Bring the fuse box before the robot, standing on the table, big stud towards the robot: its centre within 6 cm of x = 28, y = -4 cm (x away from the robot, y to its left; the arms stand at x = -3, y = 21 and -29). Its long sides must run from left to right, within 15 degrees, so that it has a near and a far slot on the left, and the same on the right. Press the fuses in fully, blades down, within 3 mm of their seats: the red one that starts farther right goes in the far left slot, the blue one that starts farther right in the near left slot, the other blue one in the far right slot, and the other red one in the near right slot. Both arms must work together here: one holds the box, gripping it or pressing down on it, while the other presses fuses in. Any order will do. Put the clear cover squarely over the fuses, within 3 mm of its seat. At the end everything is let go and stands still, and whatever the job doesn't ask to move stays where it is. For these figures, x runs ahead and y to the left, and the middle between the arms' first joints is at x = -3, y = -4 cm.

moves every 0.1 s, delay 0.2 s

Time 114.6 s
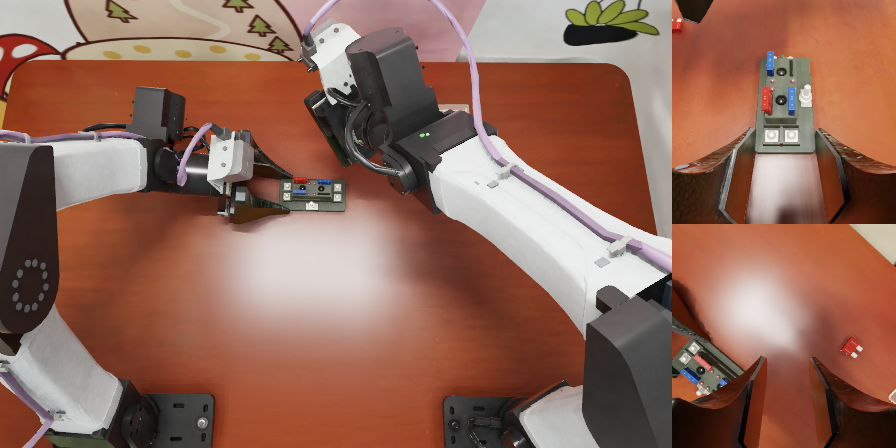C576 R501648326454573551573498569035 L484660304597524498498499400047

R516510494482478484500 L501500498
R518510494482478483500 L502500498
R519510493482479482500 L502500498
R520510492483479481500 L501500498
R522510490483479480500 L501500498
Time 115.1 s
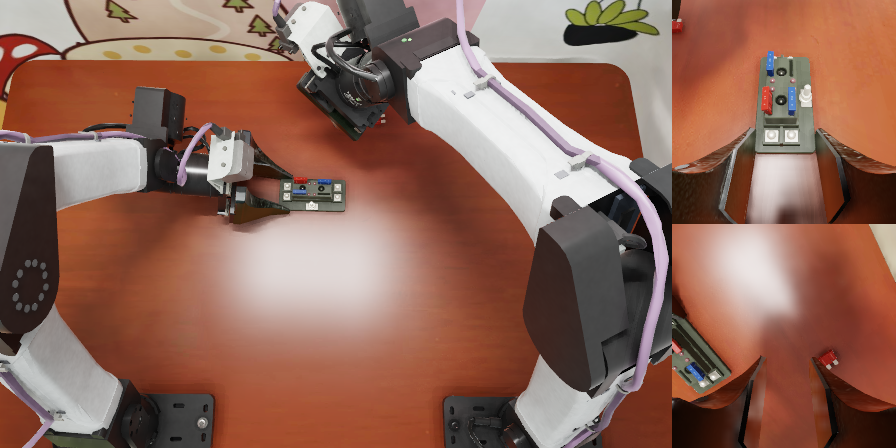C576 R503650332459587529552496585035 L484660304597524498498499400047

R524509490484480479500 L501500498
R526507491486480478500 L501500498
R527507490487480476500 L502500498
R528507490487480475500 L502500498
R527508488488480474500 L501500498
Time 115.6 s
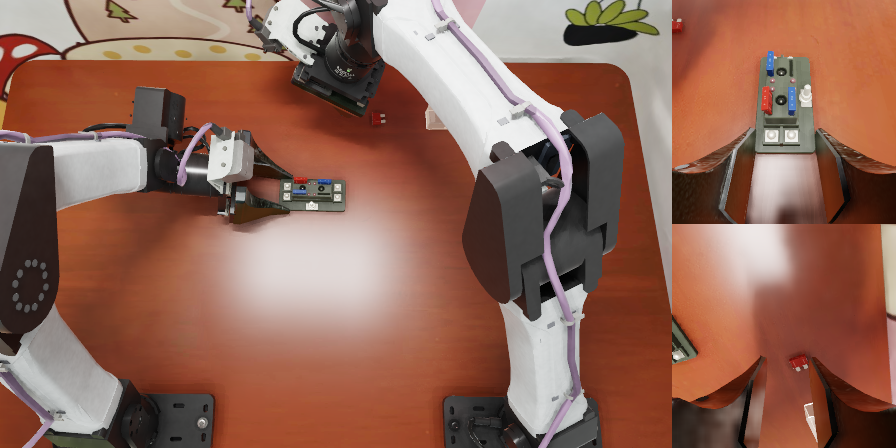C576 R504652337471595512528496596035 L484660304597524498498499400047

R526509485488480473500 L501500498
R523508480489480472500 L502500498
R522505480490480472500 L501500498
R522505478491485478500 L502500498
R522505479491491484500 L501500498
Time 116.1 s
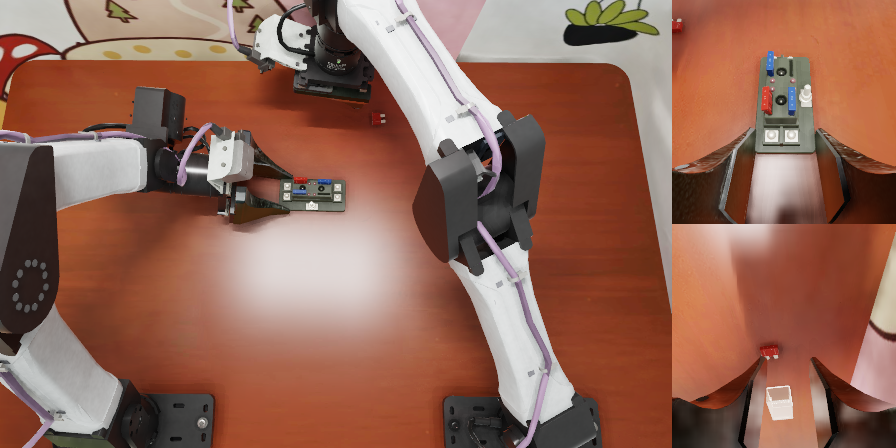C576 R506656341493600506504494600035 L484660304597524498498499400047

R522505481491496488500 L501500498
R517496488496499492500 L502500498
R515496490497500494500 L502500498
R514499490497500494500 L501500498
R511493494499500496500 L501500498
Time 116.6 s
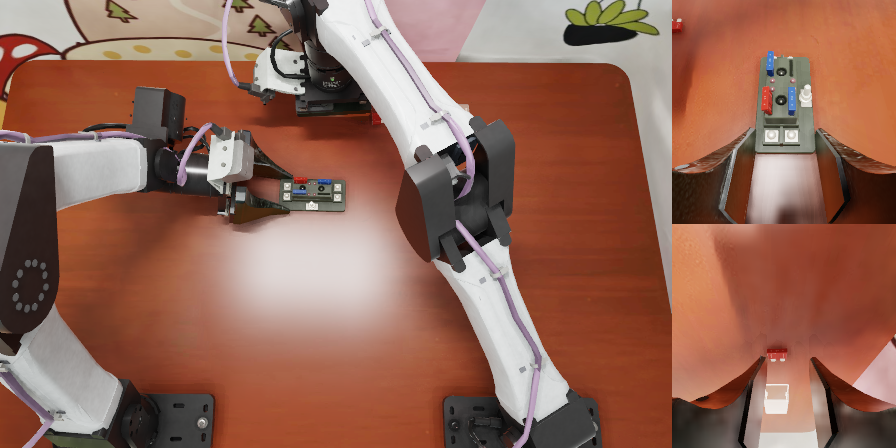C576 R509663337504600499496501600035 L484660304597524498498499400047

R509489498 L501500498
R508489497 L501500498
R509489496 L501500498
R509488495 L502500498
R509488495 L501500498
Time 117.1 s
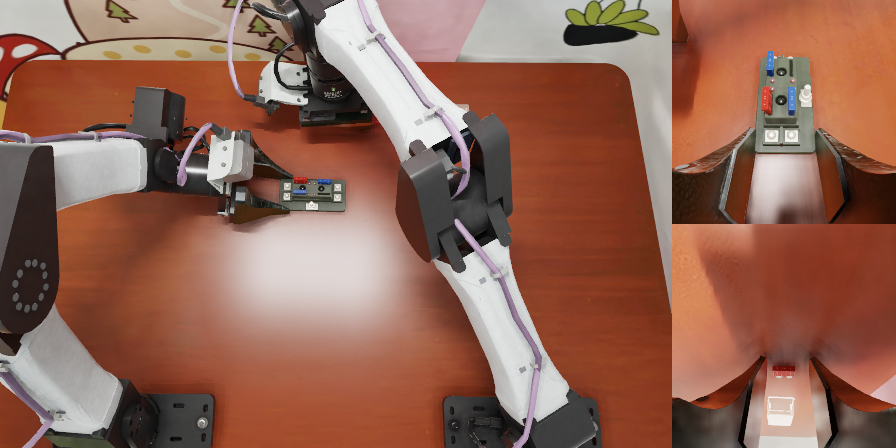C576 R510666336505600498495502600035 L484660304597524498498499400047

R509488495500500497500 L501500498
R509488495500500497500 L501500498
R509488495500500497500 L502500498
R509488495499500497500 L502500498
R508488495499501497500 L501500498
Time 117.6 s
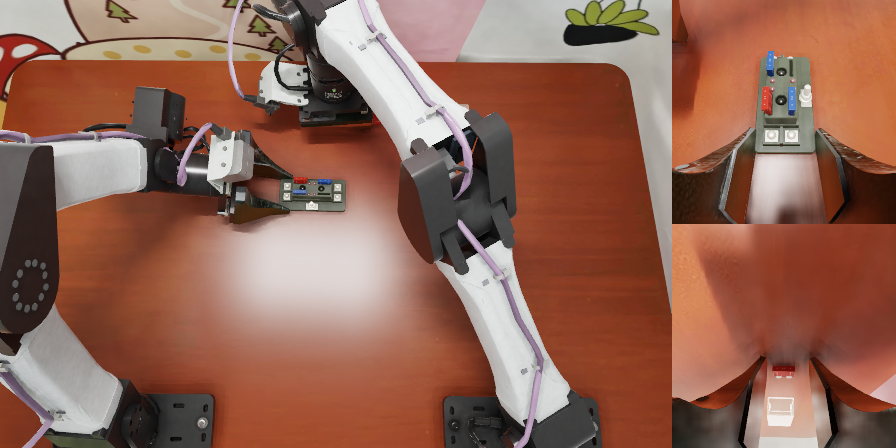C576 R510666336505600499495501600035 L484660304597524498498499400047

R507488496 L501500498
R507488496 L502500498
R505489497 L501500498
R503491499 L501500498
R501494500 L501500498
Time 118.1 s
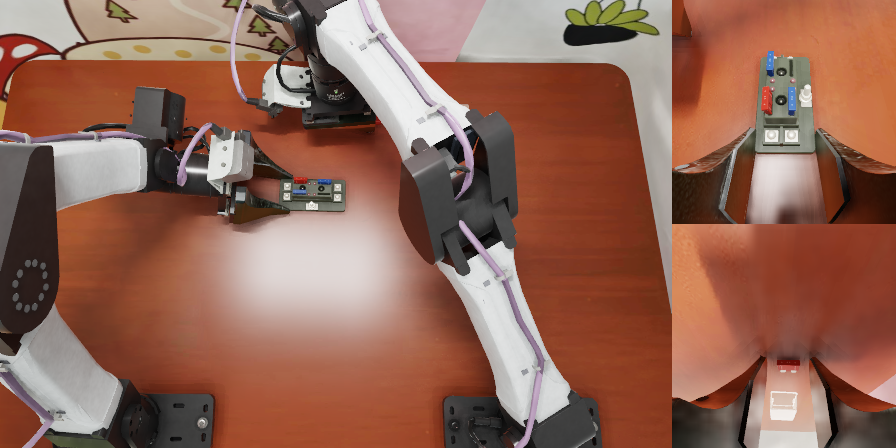C576 R512664335508600498495503600035 L484660304597524498498499400047

R500497501 L501500498
L501500498
L502500498
R499502501 L502500498
R499502500 L501500498
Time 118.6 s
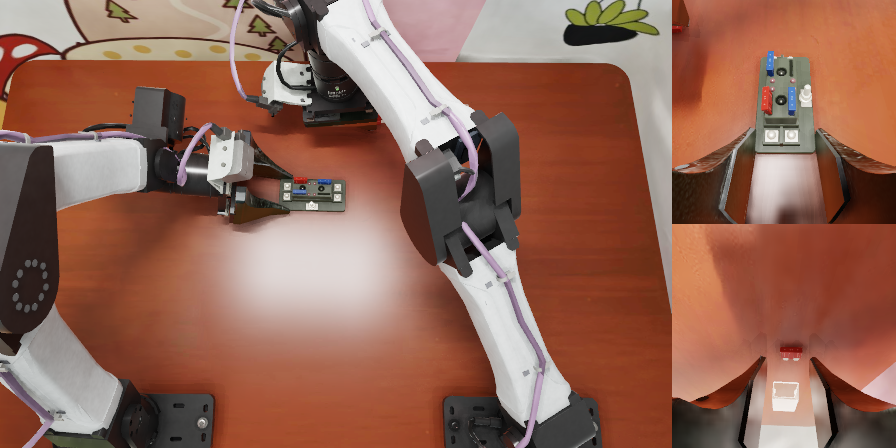C576 R512662335508600498495502600035 L484660304597524498498499400047

R499502500 L501500498
R500503500 L501500498
R500503500 L501500498
R500503500 L501500498
R500504499 L502500498
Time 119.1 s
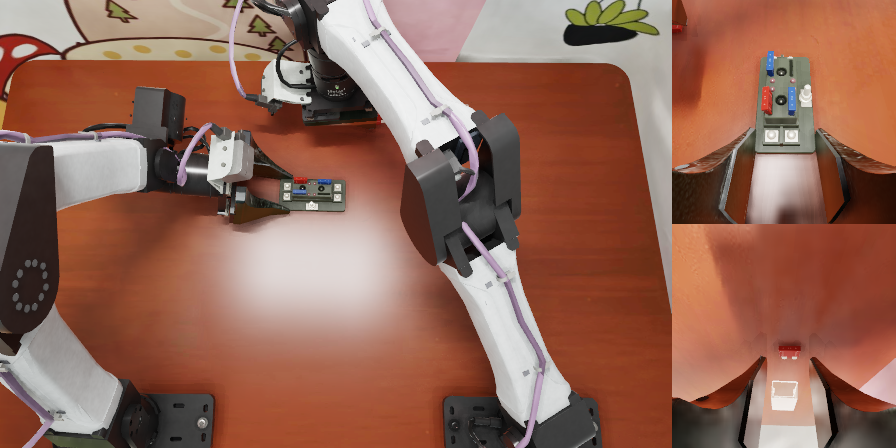C576 R511662335507600499495502600035 L484660304597524498498499400047

R500504499 L502500498
R500504499 L501500498
R500504499 L501500498
R500503503501499500500 L502500498
R500503508502498501500 L502500498
R502505508 L501500498
R503508508501499501500 L501500498
R504510508 L501500498
R503511507 L501500498
R502513506 L502500498
R501514504 L502500498
R501513503 L502500498
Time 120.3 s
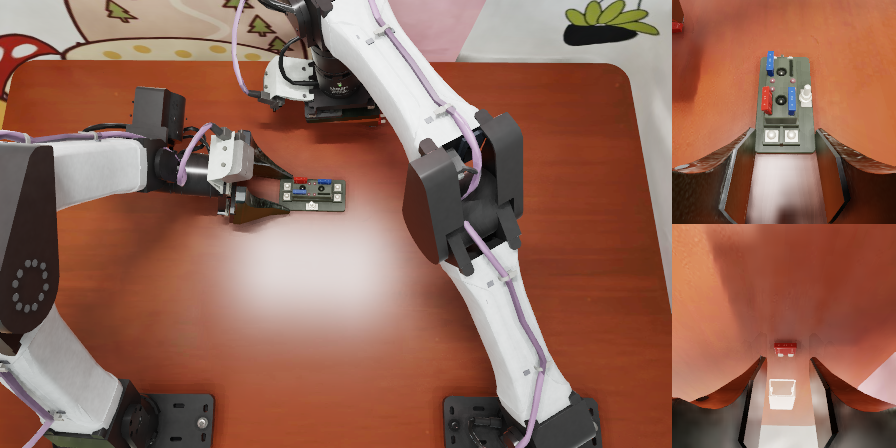C576 R512662336507600499496501600035 L484660304597524498498499400047

R500510504501498501500 L501500498
R500508505 L501500498
R500506505501498501500 L501500498
R501506503 L501500498
R501506503 L502500498
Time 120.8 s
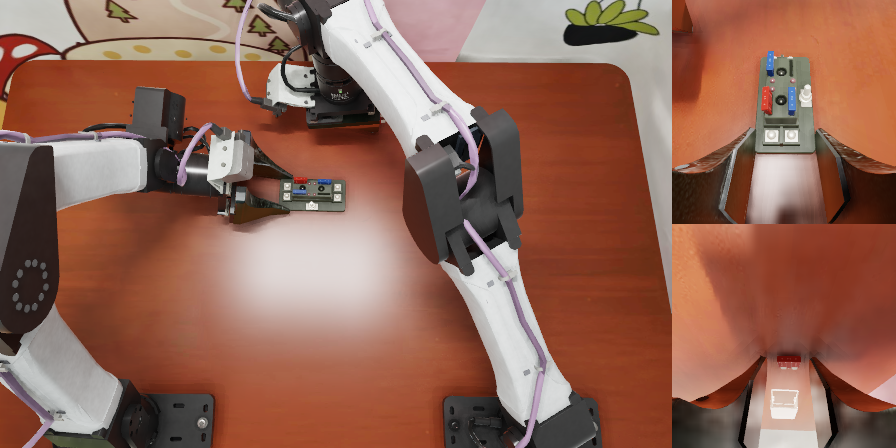C576 R513665335508600498496503600035 L484660304597524498498499400047

R501506503 L501500498
R501505503 L501500498
R501505503 L501500498
R501505503 L501500498
R500505503 L501500498
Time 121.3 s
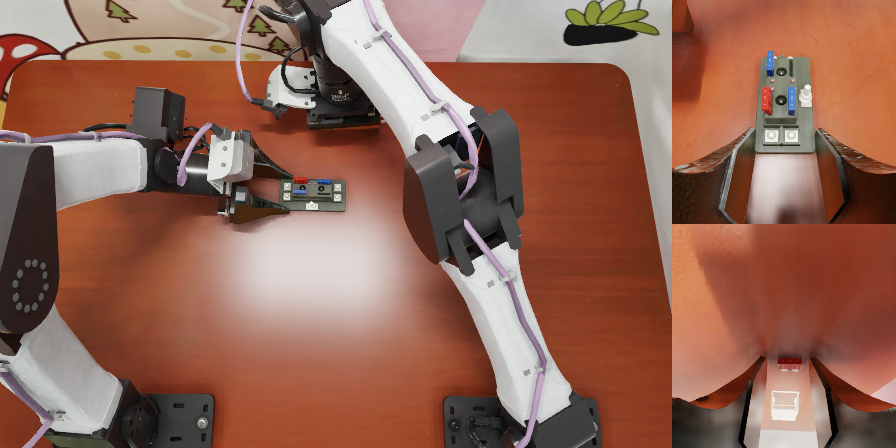C576 R513666335508600498495503600035 L484660304597524498498499400047

R500505503 L502500498
R500504503 L501500498
R500504503 L501500498
R500504503500500500492 L502500498
R500504503500500500492 L502500498
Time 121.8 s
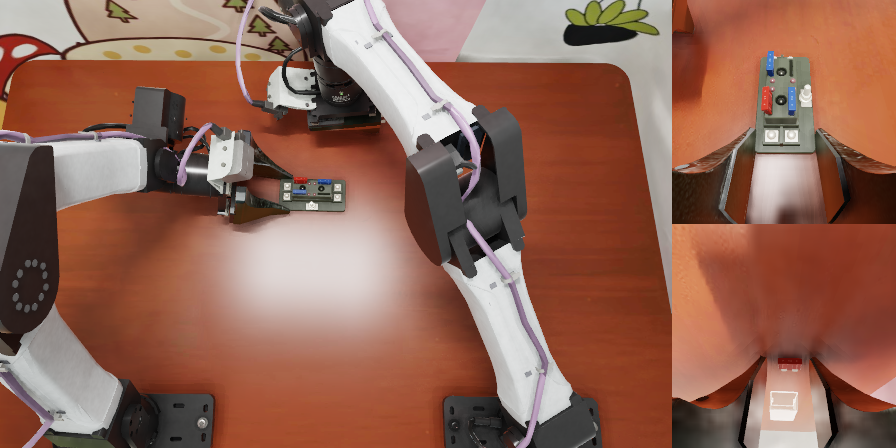C576 R513666335508600498494502600035 L484660304597524498498499400047

R500504502500500500484 L501500498
R500504500499500500484 L501500498
R500504499499500500486 L501500498
R499504498499500499488 L501500498
R499504498499500500493 L502500498
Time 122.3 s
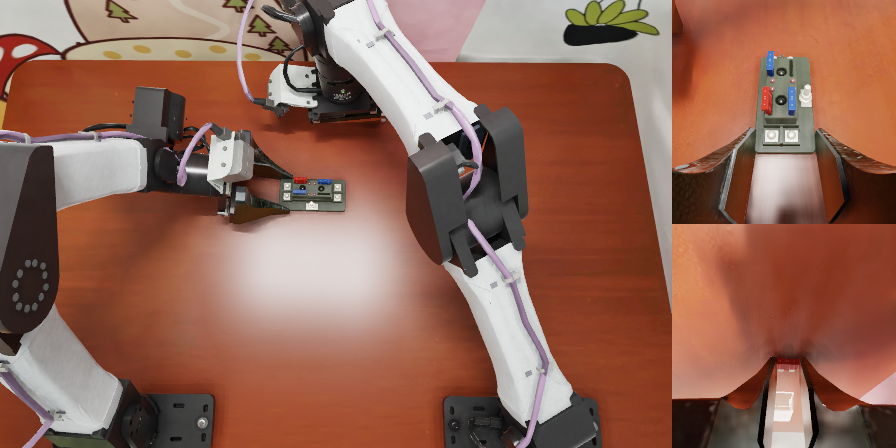C576 R513666337507600499494501600018 L484660304597524498498499400047

R499504498499500500493 L501500498
R499493498499500500493 L501500498
R499481498 L502500498
R506466490499506505490 L501500498
R515453478497512510490 L501500498
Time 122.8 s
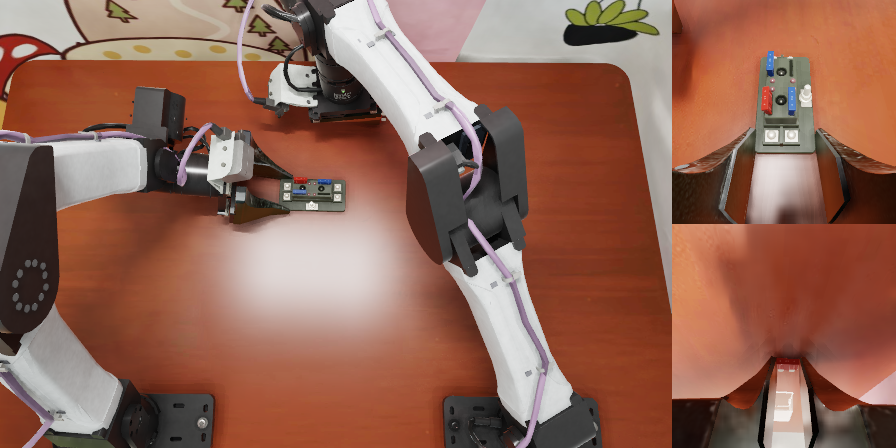C576 R513665338506600500494500600018 L484660304597524498498499400047

R523456464497515513490 L501500498
R523453462502517516490 L501500498
R518457465507517518490 L502500498
R503468483509512515490 L501500498
R497477484509512515490 L501500498
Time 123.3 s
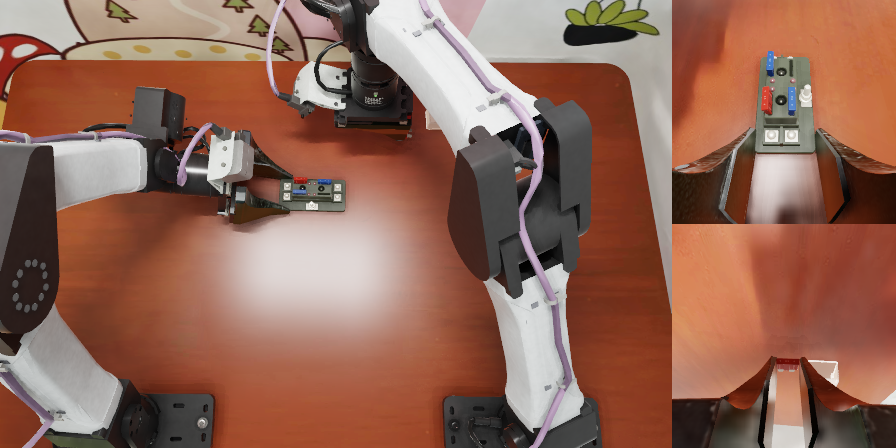C576 R524656324499600492508508599018 L484660304597524498498499400047

R497482477508512515490 L501500498
R503481463507514516490 L501500498
R500475479508512514490 L502500498
R493472482511513515490 L501500498
R489476477510513516490 L501500498
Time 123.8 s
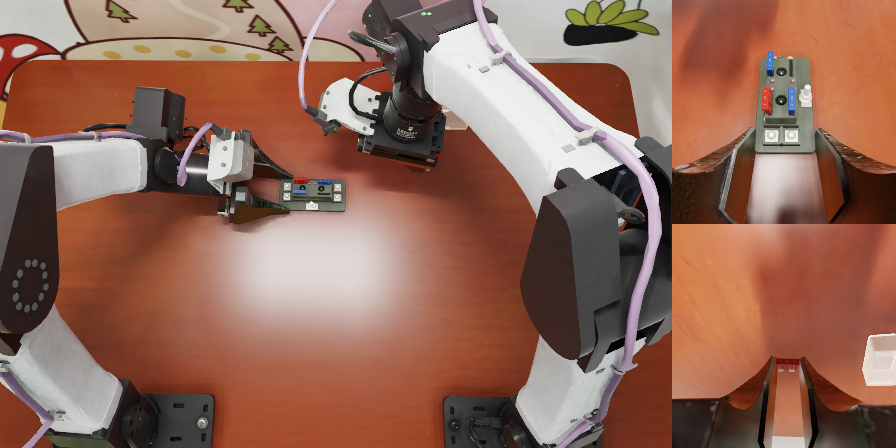C576 R529653311487599496520507598018 L484660304597524498498499400047

R490480461508515516490 L501500498
R489479475507511514490 L502500498
R478479481509512515490 L501500498
R469483479509513515490 L501500498
R465486469508514516490 L501500498
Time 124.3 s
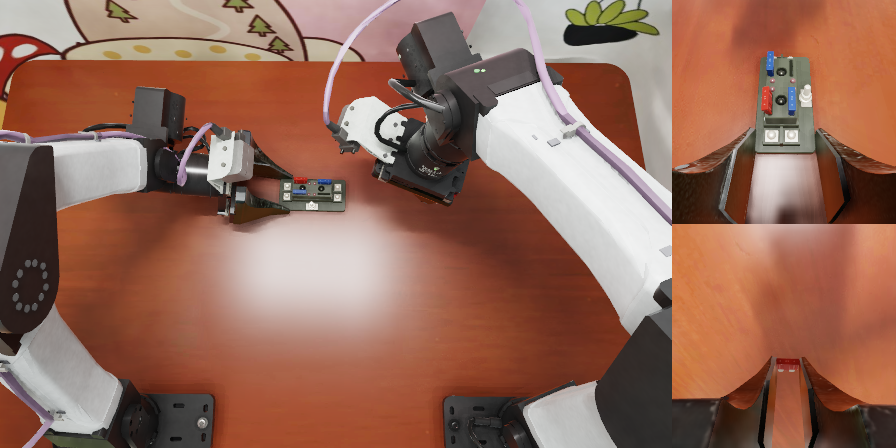C576 R528648302475597506533502594018 L484660304597524498498499400047

R454484479510515517490 L501500498
R447484494511516518490 L502500498
R443488504511517518490 L501500498
R446493514511517517490 L501500498
R450494523512518517490 L502500498
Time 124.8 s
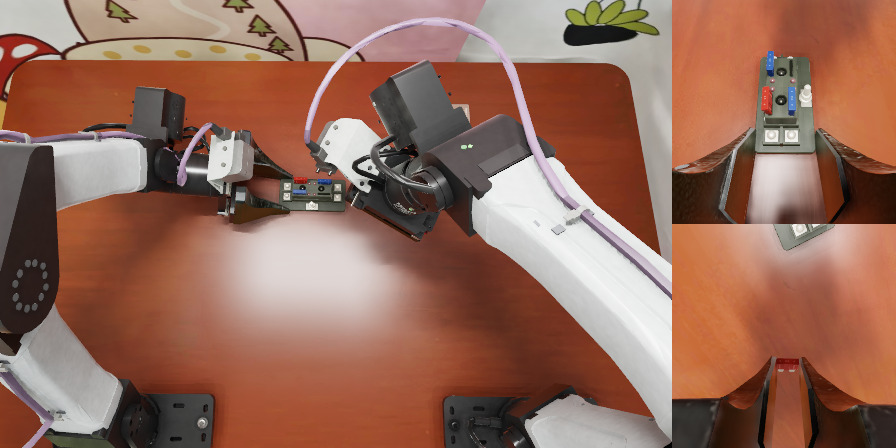C576 R515647292465593516546502589018 L484660304597524498498499400047

R452495531513518516490 L502500498
R458491532513520516490 L501500498
R463483531515522517490 L501500498
R474473525517523518490 L501500498
R482468519519524519490 L502500498
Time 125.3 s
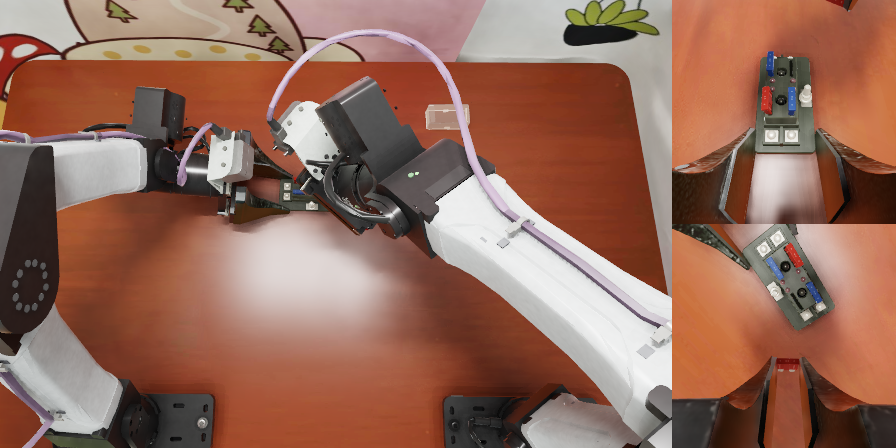C576 R500648299457584532562502579018 L484660304597524498498499400047

R489467513521524518490 L502500498
R490462513524524519490 L501500498
R489462515526524520490 L501500498
R490464516526524519490 L501500498
R492470516527524519490 L501500498
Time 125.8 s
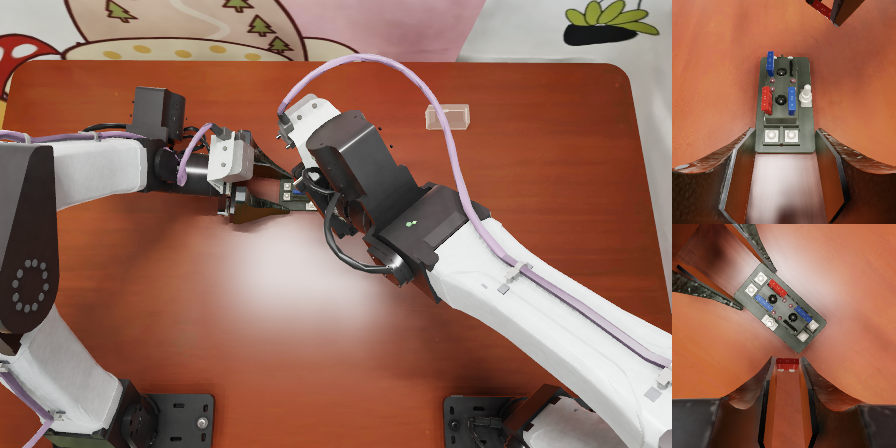C576 R498647300459573555579498561018 L484660304597524498498499400047

R492472517528525519490 L502500498
R493471517529525519490 L502500498
R493466517530525519490 L501500498
R494465517530525518490 L501500498
R497468515529526516490 L502500498
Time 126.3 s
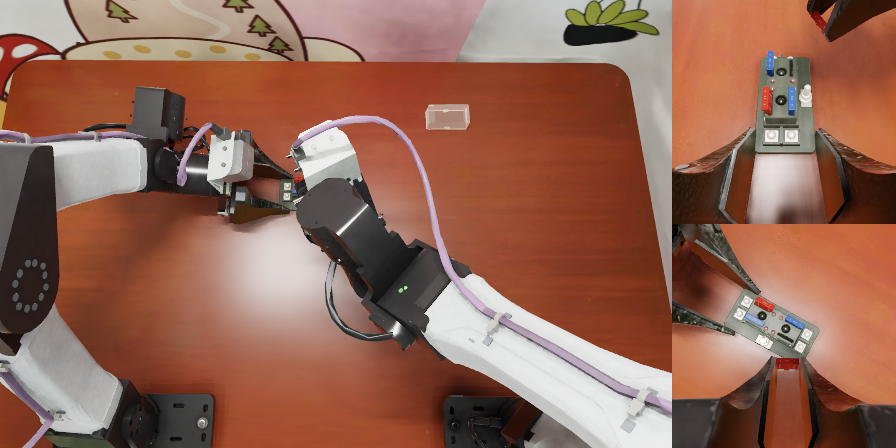C576 R497647301469553579591493541018 L484660304597524498498499400047

R500472512528525515490 L501500498
R502472510527525514490 L501500498
R503478509524522514490 L501500498
R503482507522519513490 L501500498
R504483505520517512490 L501500498
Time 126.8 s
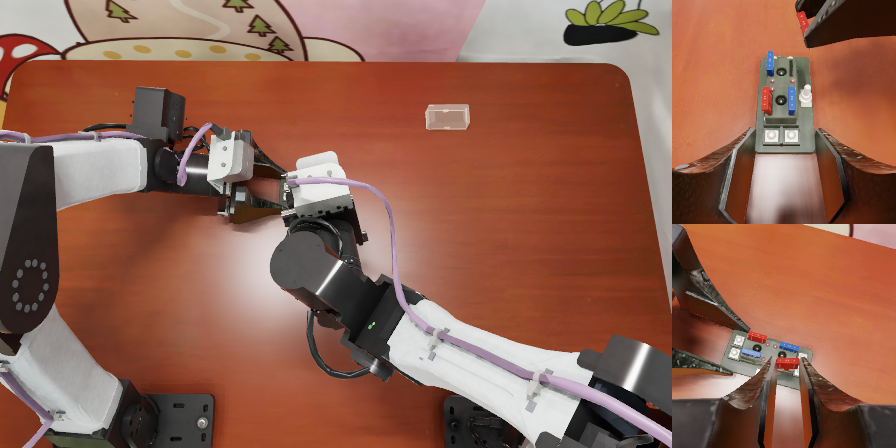C576 R496646304486529595598489517018 L484660304597524498498499400047

R504481502519515511490 L502500498
R503482501515511511490 L501500498
R503486500511508510490 L501500498
R503489499508505509490 L501500498
R502492498506503508490 L502500498
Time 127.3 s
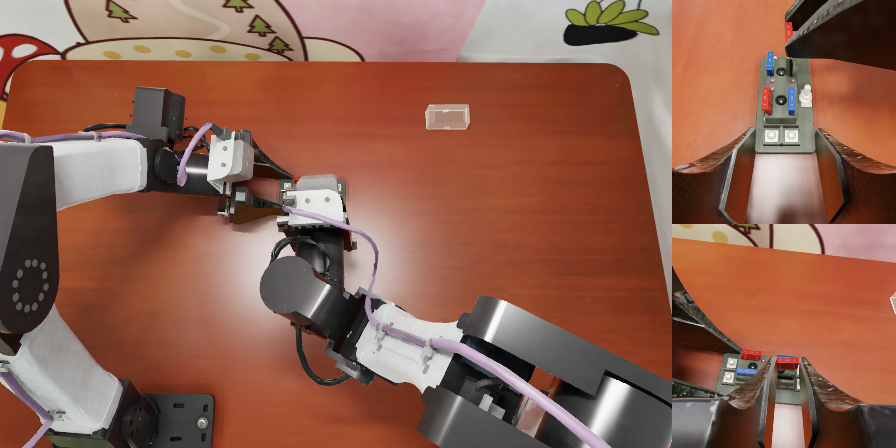C576 R497648305499514599600492503018 L484660304597524498498499400047

R501494497505502507490 L501500498
R501494497505502506490 L501500498
R501495497505502506490 L501500498
R501497497504502505490 L501500498
R501495497504502505490 L501500498
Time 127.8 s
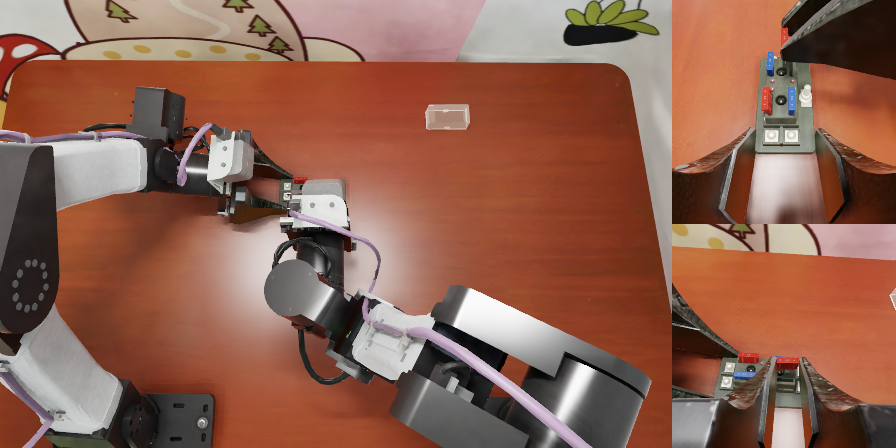C576 R497650306500512599600494501018 L484660304597524498498499400047

R500492497504501505490 L502500498
R500490497504501506490 L502500498
R500489497504501506490 L501500498
R501490496504501505490 L502500498
R501490496503501505490 L501500498
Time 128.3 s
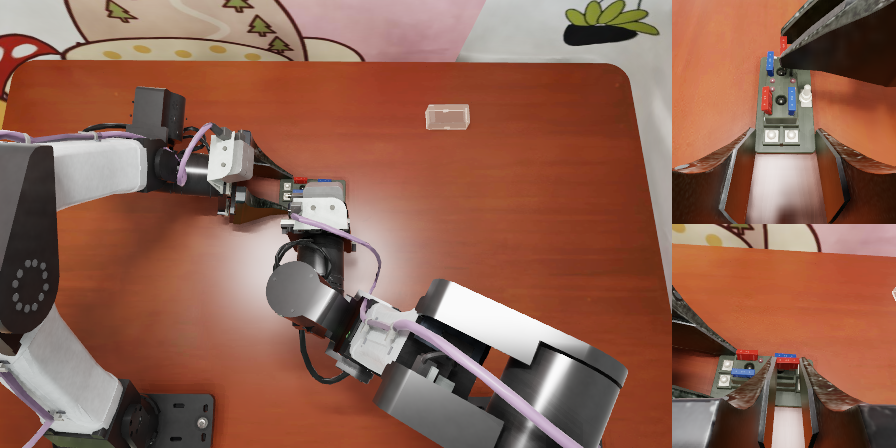C576 R497651306500512599600494501018 L484660304597524498498499400047

R500491497503501504490 L501500498
R499492498502501503490 L501500498
R499493499502501503490 L501500498
R500495500 L502500498
R500496500 L502500498
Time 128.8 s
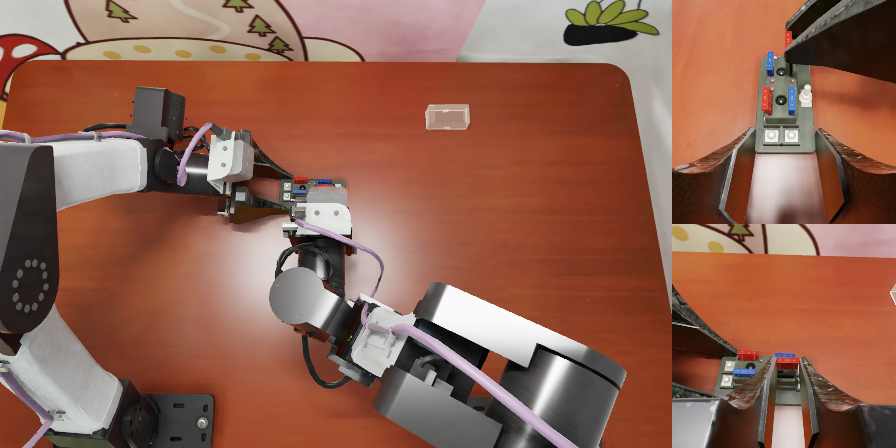C576 R497650305501509600600497500018 L484660304597524498498499400047

R500497500 L501500498
R500497500 L501500498
R500497500 L501500498
R499497500 L501500498
R499498501 L501500498
L501500498
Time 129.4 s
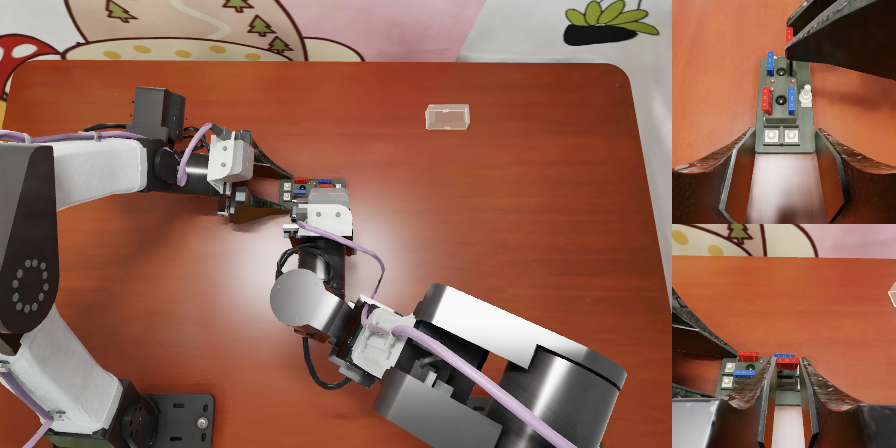C576 R497649305501509600600498499018 L484660304597524498498499400047

L502500498
L502500498
R499503499 L501500498
R498505498 L501500498
R498506498 L501500498
R498508498 L501500498
R499511499 L501500498
R500511499 L502500498
R500512500 L502500498
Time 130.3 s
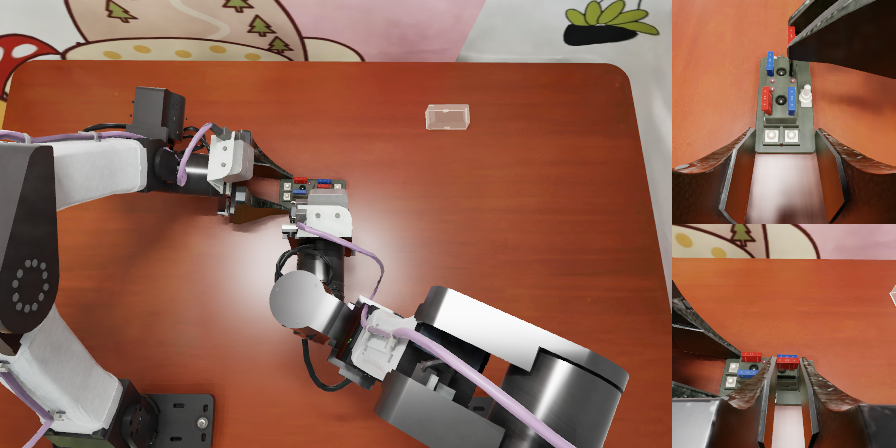C576 R497649304501508600600499500018 L484660304597524498498499400047

R500512499 L501500498
R500512499 L501500498
R500512499 L501500498
R500512499 L501500498
R500509499 L502500498
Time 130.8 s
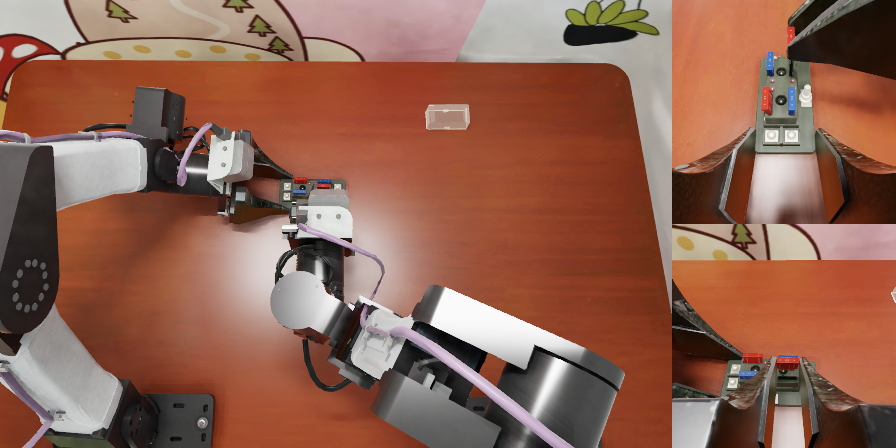C576 R497649304501508600600500499018 L484660304597524498498499400047

R500504500 L501500498
L501500498
L501500498
L501500498
L501500498
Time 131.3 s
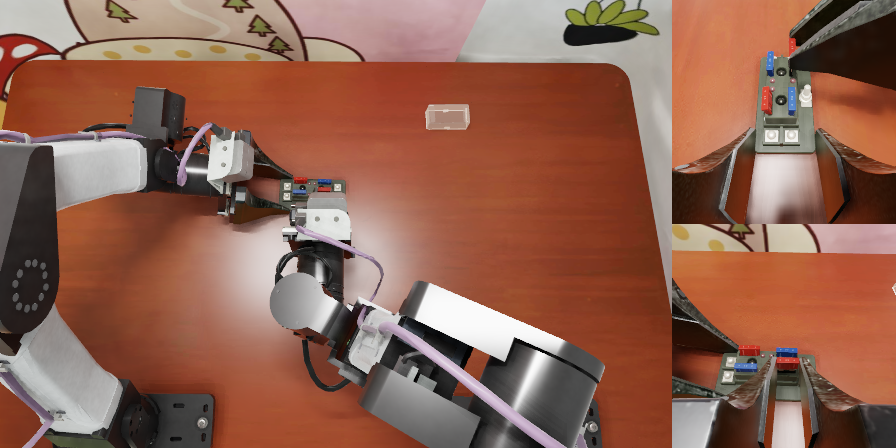C576 R497652304501509600600498499018 L484660304597524498498499400047

L501500498
R500502501 L502500498
R500504501 L501500498
R499506500 L501500498
R499505501 L501500498
R499503501 L501500498
L502500498
R499502501 L501500498
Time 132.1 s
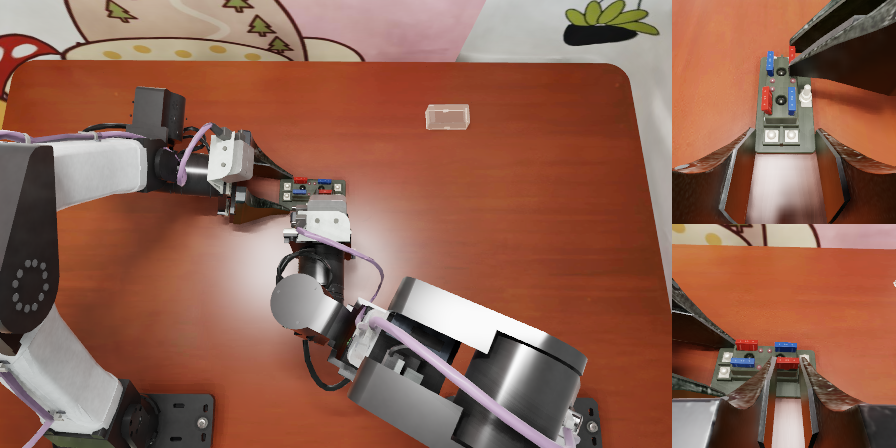C576 R497654304501509600600498499018 L484660304597524498498499400047

R499504501 L501500498
R499504500 L501500498
R499502500 L502500498
R499502500 L501500498
R499502500 L501500498
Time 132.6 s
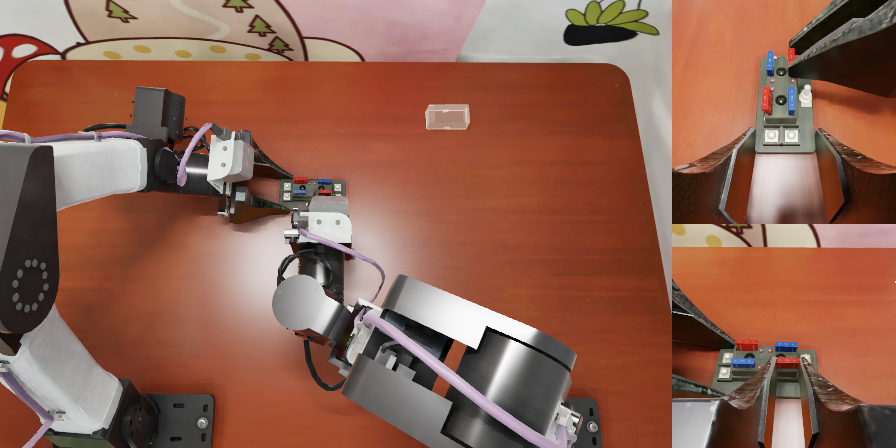C576 R497654304501508600600499499018 L484660304597524498498499400047

R499502500 L501500498
R499502500 L501500498
R499502500 L501500498
L501500498
L501500498
L501500498
L501500498
R500501500 L501500498
R500500500 L501500498
R500500500499499499514 L501500498
R500500500499499499506 L501500498
L501500498
L501500498
L501500498
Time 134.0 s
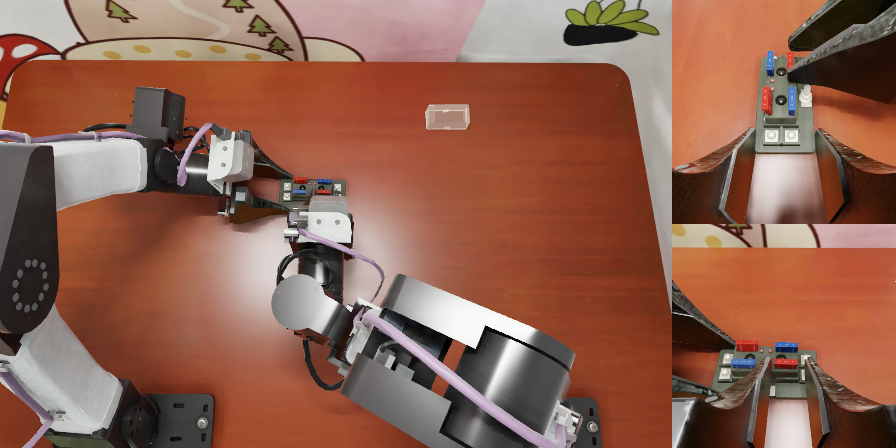C576 R497654304502508600600499498024 L484660304597524498498499400047

L501500498
L501500498
L501500498
L501500498
R500499500500500499492 L501500498
R500499500500500500492 L501500498
R501499500500500500487 L501500498
R501499500500501500488 L501500498
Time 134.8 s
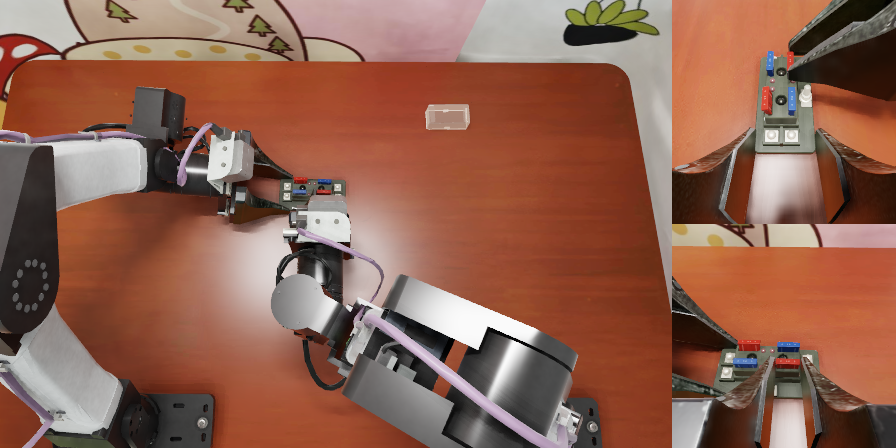C576 R496654304500508600600499500018 L484660304597524498498499400047

R501499500500501500489 L501500498
R501499500500501500493 L501500498
R501499500500501500493 L501500498
R501499500501501500493 L501500498
L501500498
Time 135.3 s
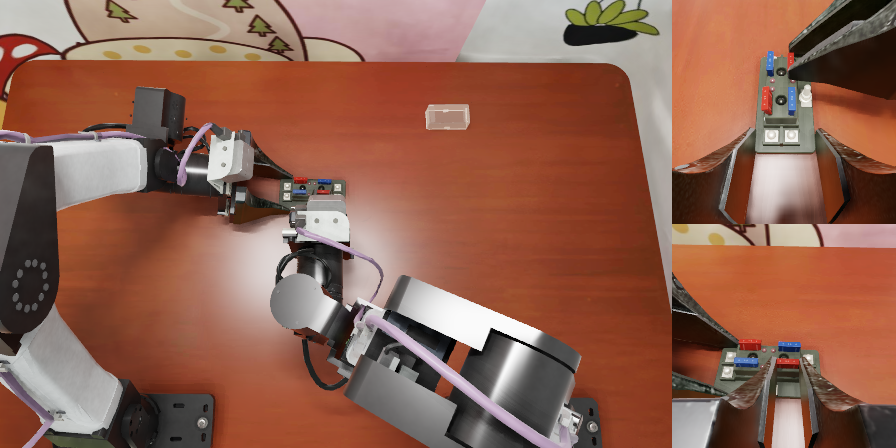C576 R496654304500509600600498500018 L484660304597524498498499400047

L501500498
L501500498
L501500498
L501500498
L501500498
L501500498
L501500498
L501500498
L501500498
L501500498
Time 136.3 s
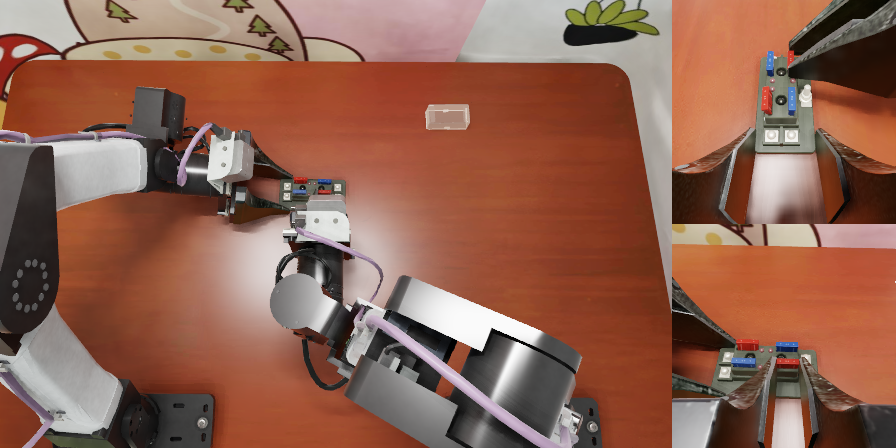C576 R497654304501509600600497499018 L484660304597524498498499400047

L501500498
L501500498
L501500498
L501500498
R500501500 L501500498
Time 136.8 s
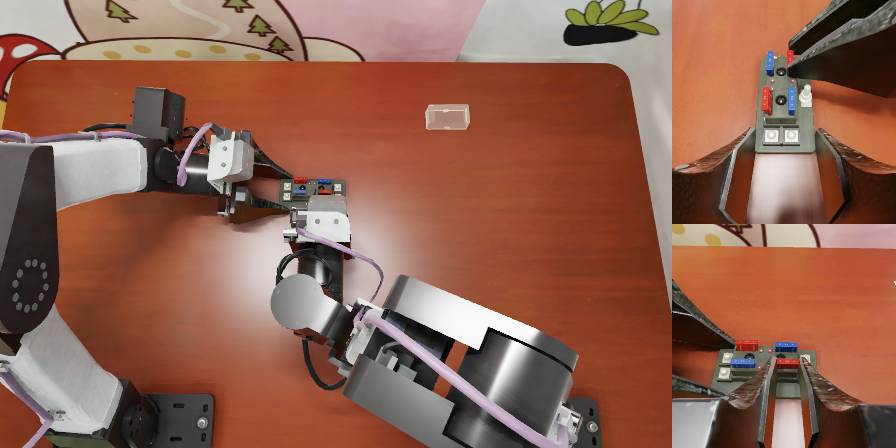C576 R497654304502508600600498499018 L484660304597524498498499400047

L501500498
R500501500500499501514 L501500498
R500501500499499500509 L501500498
R500501500499499500506 L501500498
L501500498
L501500498
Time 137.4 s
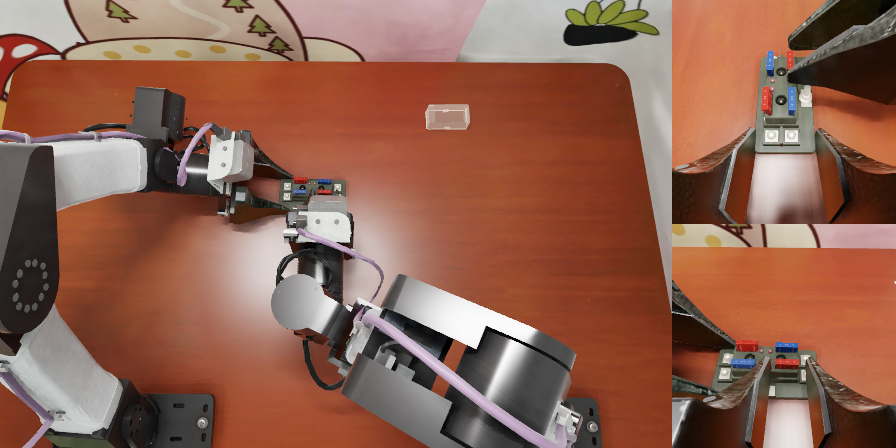C576 R497654304502508600600498499027 L484660304597524498498499400047

L501500498
L502500498
R500495500 L502500498
R500488500 L501500498
R500480500 L501500498
R500472500 L501500498
R508470506 L501500499500501501523
R516472511499499501500 L500500500500501501523
